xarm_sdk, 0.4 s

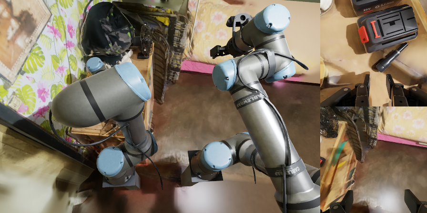R 375 -276 429, 48 2 -88, 3 -100 -1, 87. L 436 260 54, 6 -15 -99, -59 -80 9, 31. Camera -169 31 988, 48 -3 -87, -5 -100 1
right.set_servo_cartesian([374.9, -275.7, 429.1, -179.4, -28.4, 1.5])
right.set_gripper_position(844)
left.set_servo_cartesian([436.1, 260.5, 54.2, 174.9, -8.2, -35.7])
left.set_gripper_position(305)

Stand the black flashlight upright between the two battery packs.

left.set_servo_cartesian([437.2, 256.7, 52.9, 174.3, -16.3, -52.5])
left.set_gripper_position(311)
